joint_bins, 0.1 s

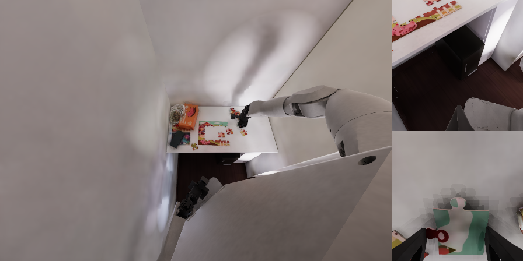R joints -32 -59 89 51 -46 -21 28, 358 -619 21, -2 1 -100, 58 -81 -2, 53. L joints -17 34 -49 -109 -7 18 21, 201 -66 181, 20 -75 -63, -97 -25 -1, 0. Torso joints -36. Base. Head -38 65. Camera 183 7 983, 34 -27 -90, -62 -79 0

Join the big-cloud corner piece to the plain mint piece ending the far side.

123 124 128 135 132 126 129 135 128 128 128 128 128 128 128 0 128 128 128 128 128 128
